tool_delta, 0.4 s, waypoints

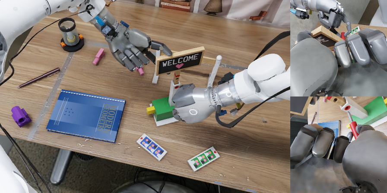R 114 727 414, -13 70 70, 95 -12 30, 12, tips -39 -154 232, -38 -173 231, -11 -138 135, 9 -142 131, 21 -151 119. L 52 612 473, 73 -3 -68, 0 100 -4, 66, tips -63 135 231, -64 216 230, -18 148 133, 0 151 127, 13 162 117. Camera 903, 0 86 52, 100 0 0

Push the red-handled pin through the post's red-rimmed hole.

R500500500500500500488t500500500i500500500m500500500 L500513500500500500457t500500500i500500500m500500500l500500500
